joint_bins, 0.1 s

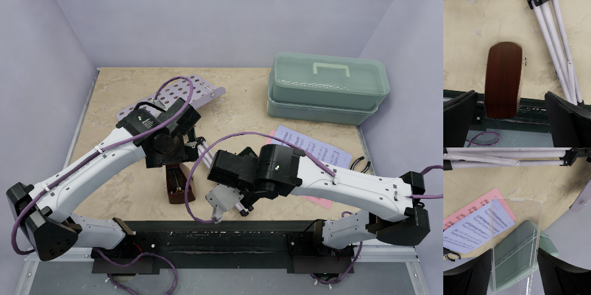R joints 75 83 86 -79 24 -59, 166 -79 240, 45 9 -89, 67 63 40, 60. L joints -43 80 78 -71 -17 -50, 212 135 193, 40 2 -92, 14 -99 4, 87. Camera -110 11 854, 48 -1 -88, -1 -100 1

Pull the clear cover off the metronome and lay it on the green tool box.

120 125 129 129 126 129 57 131 128 135 122 129 134 254
